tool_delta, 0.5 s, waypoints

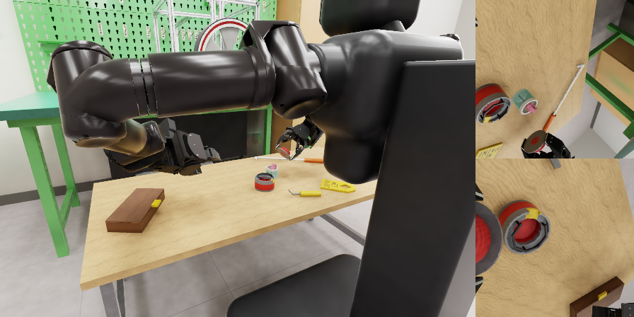R 194 317 979, -66 63 -42, -75 -52 40, 68. L -98 300 801, 57 38 72, 75 -60 -27, 87. Camera 120, 0 33 94, 100 0 0

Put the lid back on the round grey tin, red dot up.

R570558531446550517487 L508585604452523478501
